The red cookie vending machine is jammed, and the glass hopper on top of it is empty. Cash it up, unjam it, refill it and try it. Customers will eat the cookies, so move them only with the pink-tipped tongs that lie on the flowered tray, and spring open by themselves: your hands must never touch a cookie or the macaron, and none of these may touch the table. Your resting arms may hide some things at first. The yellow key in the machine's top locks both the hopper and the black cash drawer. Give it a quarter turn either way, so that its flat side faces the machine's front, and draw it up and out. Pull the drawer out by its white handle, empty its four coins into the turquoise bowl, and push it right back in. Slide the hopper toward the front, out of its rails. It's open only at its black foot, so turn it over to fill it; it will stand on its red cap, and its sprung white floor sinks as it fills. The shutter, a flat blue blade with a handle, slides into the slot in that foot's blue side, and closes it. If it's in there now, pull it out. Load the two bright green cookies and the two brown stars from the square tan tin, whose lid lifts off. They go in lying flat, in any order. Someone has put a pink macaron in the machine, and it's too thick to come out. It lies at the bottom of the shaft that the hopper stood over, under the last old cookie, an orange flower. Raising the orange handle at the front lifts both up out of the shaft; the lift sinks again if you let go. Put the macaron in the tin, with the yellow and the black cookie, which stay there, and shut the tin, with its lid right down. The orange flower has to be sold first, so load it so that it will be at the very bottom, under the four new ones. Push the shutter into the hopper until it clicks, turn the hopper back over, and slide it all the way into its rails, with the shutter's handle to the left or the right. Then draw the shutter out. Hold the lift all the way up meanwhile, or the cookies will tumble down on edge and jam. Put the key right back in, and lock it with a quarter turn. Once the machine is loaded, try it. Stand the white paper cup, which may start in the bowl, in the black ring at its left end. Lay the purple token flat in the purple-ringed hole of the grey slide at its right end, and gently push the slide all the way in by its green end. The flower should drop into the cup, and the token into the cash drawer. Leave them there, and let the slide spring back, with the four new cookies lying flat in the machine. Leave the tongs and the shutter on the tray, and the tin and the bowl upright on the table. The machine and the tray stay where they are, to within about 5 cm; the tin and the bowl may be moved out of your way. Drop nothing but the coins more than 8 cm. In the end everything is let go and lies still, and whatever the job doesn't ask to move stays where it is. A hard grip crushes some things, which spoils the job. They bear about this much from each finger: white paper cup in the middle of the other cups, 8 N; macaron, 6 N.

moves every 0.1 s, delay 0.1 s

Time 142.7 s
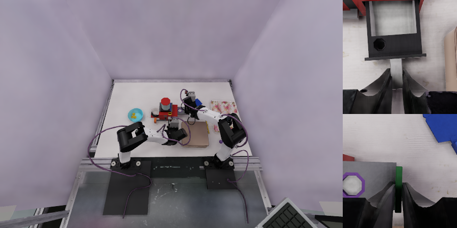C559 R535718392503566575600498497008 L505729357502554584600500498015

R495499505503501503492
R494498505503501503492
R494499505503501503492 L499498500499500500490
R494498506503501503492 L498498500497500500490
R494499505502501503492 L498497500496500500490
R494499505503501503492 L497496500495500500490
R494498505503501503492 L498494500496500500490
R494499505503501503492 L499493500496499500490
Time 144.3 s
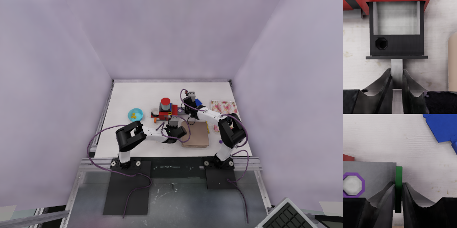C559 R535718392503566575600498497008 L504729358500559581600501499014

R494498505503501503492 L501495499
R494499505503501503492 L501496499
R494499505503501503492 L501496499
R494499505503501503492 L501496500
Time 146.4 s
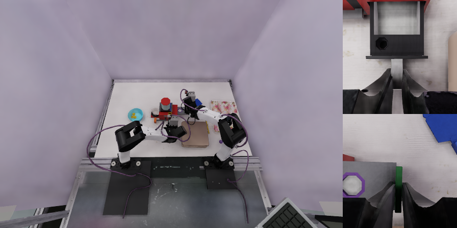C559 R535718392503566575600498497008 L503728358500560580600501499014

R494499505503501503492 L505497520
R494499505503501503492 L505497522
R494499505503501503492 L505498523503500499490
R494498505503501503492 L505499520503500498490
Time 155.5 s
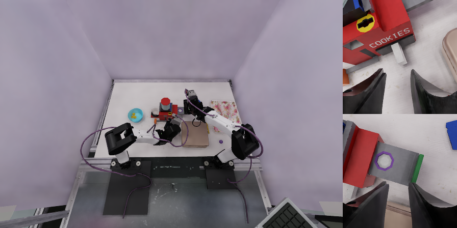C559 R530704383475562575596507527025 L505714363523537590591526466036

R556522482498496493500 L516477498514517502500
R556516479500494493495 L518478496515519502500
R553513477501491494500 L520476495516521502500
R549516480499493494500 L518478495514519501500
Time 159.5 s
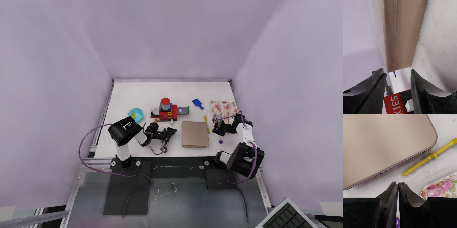C559 R574716346434566536549502587000 L509725342595531499469595495036

L507492499502506497500
L507491499502506497500
L506492499502505497500
L504496498501504498500
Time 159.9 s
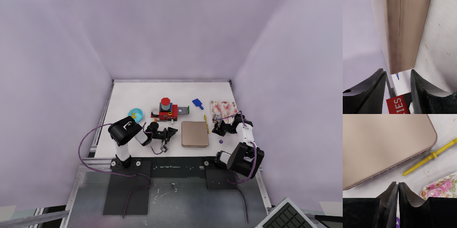C559 R574716346434566536549502587000 L510723343596529497471596498036

L501499498
hold
hold
hold
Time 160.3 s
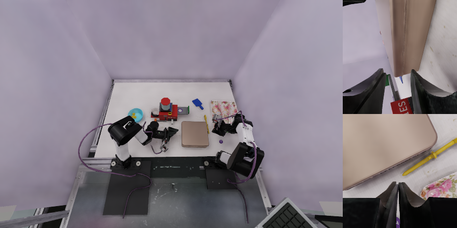C559 R574716346434566536549502587000 L510722342596528494472596499036

hold
hold
hold
hold
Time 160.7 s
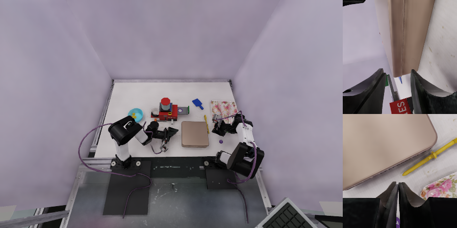C559 R574716346434566536549502587000 L510723342596528494472596499036

hold
R499504502
R499509503502501500500
R497516502
R496521500
R495519500 L503501501
R494515502502501499500 L507501502
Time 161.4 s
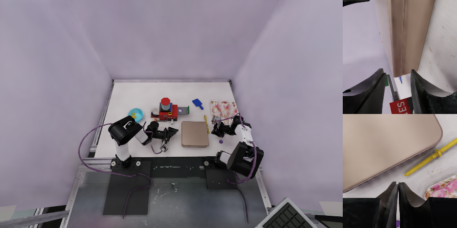C559 R573722345435566537551503586000 L510723342596528494472596499036

R491510503 L511503503
R490505503502500499500 L513502503
R491502503 L515503500
R492501503501499499500 L516502498
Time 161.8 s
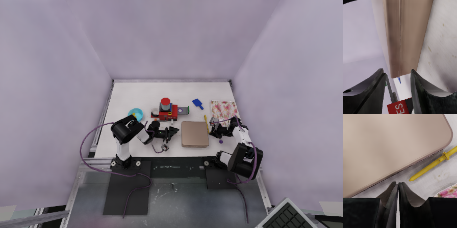C559 R570724345434566537551503586000 L513725344596529495471596498036

R495502501 L515501497
R497503501 L514499498
R499503500 L510498499
R499503500 L509496499
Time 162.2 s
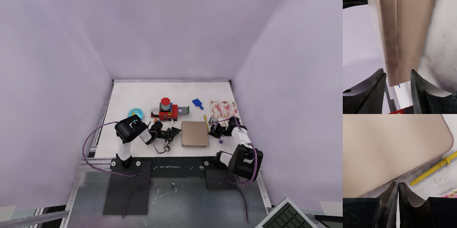C559 R569724345434565537551503586000 L516726344595529494470596499036

R499502500 L509496499
R499502500 L510496497
R499502500 L511497497
R500502500 L510497497
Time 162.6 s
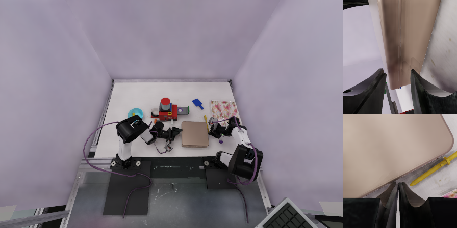C559 R568724345434565537551503586000 L518726344595529495471596499036

L509497497
L507497497
L505497497
L504497497
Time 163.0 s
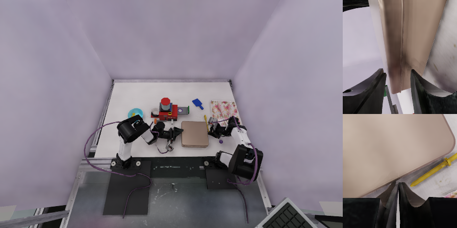C559 R569725345434566537550503586000 L519726344595529495471596499036

L504496497
L504497497
L503497499
L501497500
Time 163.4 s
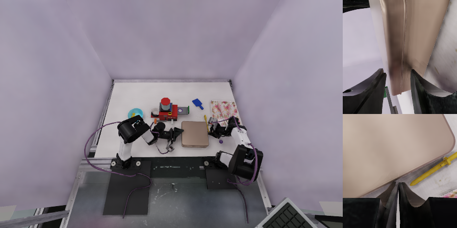C559 R569725345434566537550502586000 L520726343596529495471596498036

L501498500
L501498500
L501498500
hold
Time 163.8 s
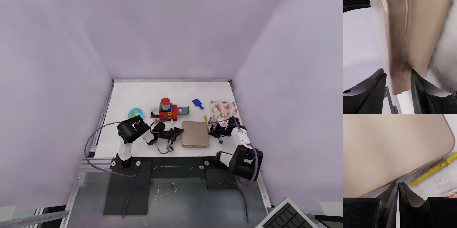C559 R569725345434566537550502586000 L520726343596528495471596498036

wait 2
L501498500
L501498500500500500495
L502498499500500500495
L502497499500500500495
L502497499500500500492
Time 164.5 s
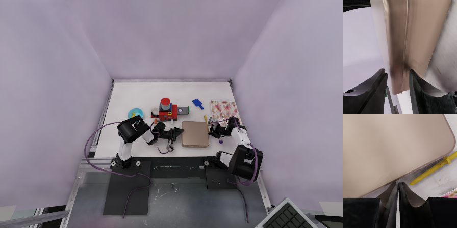C559 R569725345435567537551502586000 L520726343596529496471596498032

L502497499500501500495
L502497499500501500495
R498499499 L502496499500501499492
R498499499 L502496499500501499495
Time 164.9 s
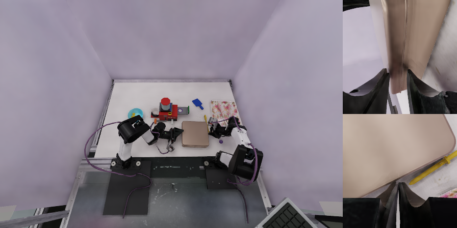C559 R569725345435567537551502586000 L520726343596529496471596497025

R498499499 L502496499500501499492
R497499499 L501497498500501500495
R497499499 L501497498500501500495
R496499498 L501498498
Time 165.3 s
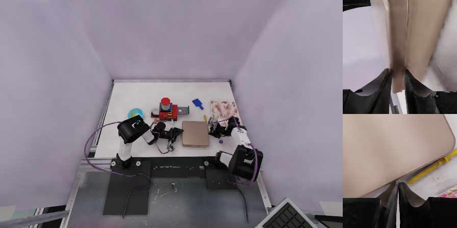C559 R570725346436567537551500586000 L521725344596529496471596498020

R496499498 L501498498
R496499498 L501498498
R496499498 L501498498500501500495
R497499498 L501499498500501499506
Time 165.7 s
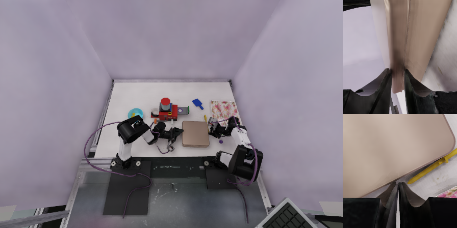C559 R570725346436567537551500586000 L521725344596529496471596497020

R497499498 L501499498
R497499499 L501499498
R497499499 L501499498
R497499499 L501499498
R497499499
R497499499
R497499499
R497499499
R497499499
R497499499
R497500499
R498500499
R498500499
R497499499
R498500499
R498499499
R497499499
R498500499
R498500499
R498500499
R498499499
R497500499 L500496499
R497500499 L499493499
R498500499 L498491499
R498500499 L498490499
R498500499 L498490499
R498499499 L498490499
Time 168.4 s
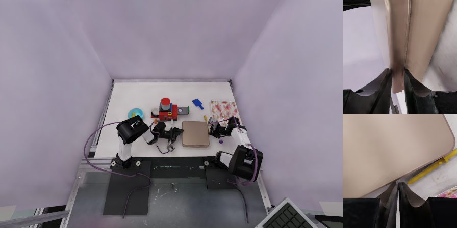C559 R570725346436567537551500586000 L521725344596529496471596497019

R498500499 L498492499
R497499499 L498493499
R498500499 L498493499
R498500499 L498493499
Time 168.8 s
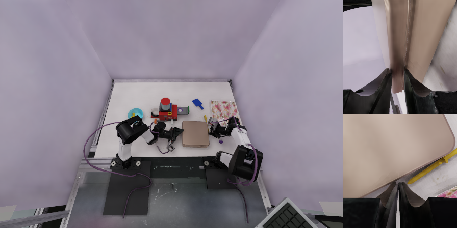C559 R570725346436567537551500586000 L521724344596529496471596497019

R498500499 L498493499
R498499500 L499494499
L499496500
L500497501
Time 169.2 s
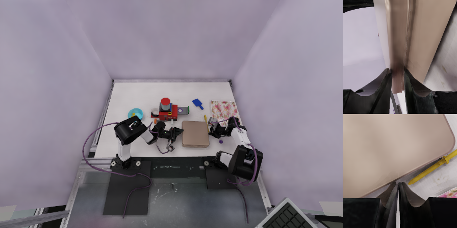C559 R569725346436567537551501586000 L520723343596529495471596497019

L500498501
L500498501
L500498501
L500498501
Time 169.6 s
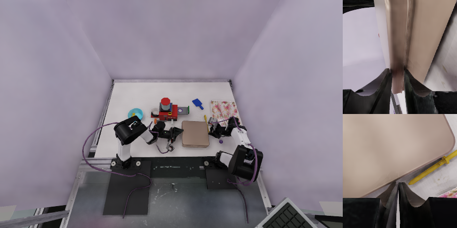C559 R569725346435566537550501586000 L520723343596529495471596497019

L500498501
hold
L500498501
L501498501
hold
L501497501501500500514
L501497501
L501496501501500500505
L501499501501499501494
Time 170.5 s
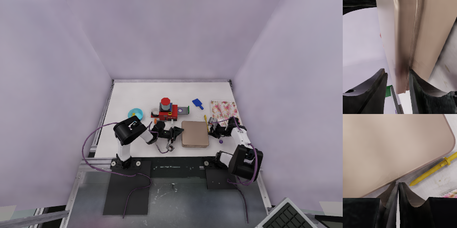C559 R569725345434566537550502586000 L520722343596528495472596497032

L501500501500499501495
L501500500
L501497500
L501494500
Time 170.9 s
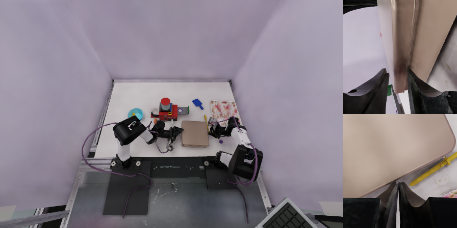C559 R569725345434566537550502586000 L520722343596528495472596497028

L501492500
L502491500
L502492500
L502494500
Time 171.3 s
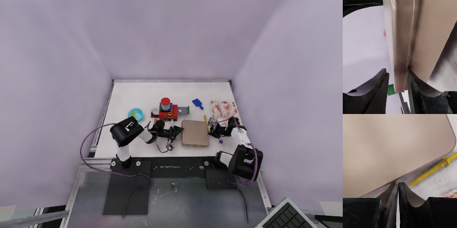C559 R569725345434566537550502586000 L520718343596527495473596498028

L502496500
L503500500499500503500
L502506500498500504500
L502510500497500505500
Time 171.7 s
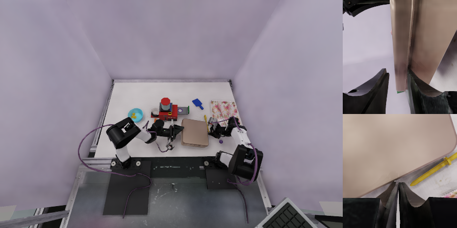C559 R569725345434566537550502586000 L520713343597524496476597501028

R502500502 L502512500496500505500
R502500502 L502512500497499505500
R502500502 L502511500497499505500
R501500502 L502511501497499505500
